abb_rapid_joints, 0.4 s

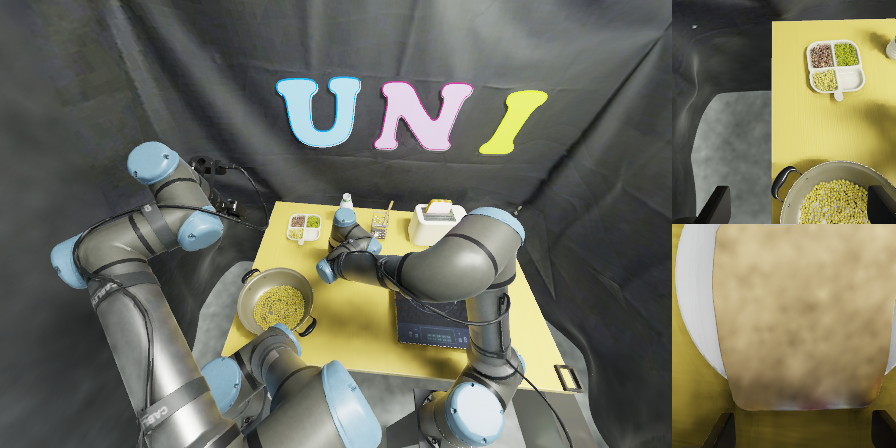R joints -42 -119 -105 -41 93 128, 499 63 24, 1 8 -100, -99 -16 -2, 87. L joints -46 -54 -111 -85 72 41, 375 365 420, 47 -1 -88, -2 -100 0, 88. Camera -119 25 962, 67 4 -74, 9 -100 2
T_ROB_R: MoveAbsJ [-42.5,-118.8,-105.0,-41.1,93.3,128.3], vmax, fine, tool0;
T_ROB_R: g_MoveTo 87.2;
T_ROB_L: MoveAbsJ [-46.4,-54.1,-111.0,-84.7,72.3,41.2], vmax, fine, tool0;
T_ROB_L: g_MoveTo 87.6;

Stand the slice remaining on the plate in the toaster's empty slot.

T_ROB_R: MoveAbsJ [-42.6,-119.3,-105.4,-40.3,93.4,128.2], vmax, fine, tool0;
